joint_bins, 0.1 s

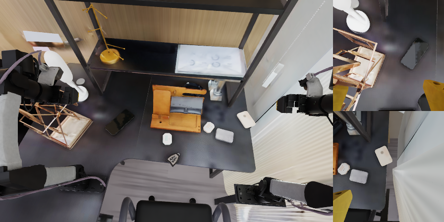R joints -13 77 98 -84 -6 -10, 276 -443 313, 48 2 -88, -1 -100 -2, 94. L joints 13 76 97 -85 7 11, 268 442 310, 46 -1 -89, 0 -100 1, 94. Camera -87 14 842, 51 3 -86, 6 -100 0

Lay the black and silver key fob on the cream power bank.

132 125 124 128 127 124 206 128 128 128 128 128 128 255
